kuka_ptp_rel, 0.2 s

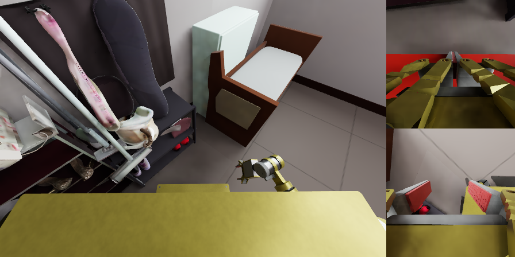R joints -111 93 -117 112 -6 -84 -65, 298 -298 -288, 13 16 -98, -99 3 -13, 70. L joints -50 -88 106 -56 -92 -28 45, 0 507 -535, 32 27 -91, 63 -78 -1, 0. Torso joints 11. Base. Camera 63 -2 597, 55 0 -83, -1 -100 0

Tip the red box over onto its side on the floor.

R: GRIP(71.7)
L: PTP_REL {A1 -0.24, A2 0.05, A3 -0.28, A4 -0.11, A5 -0.36, A6 0.03, A7 0.57}
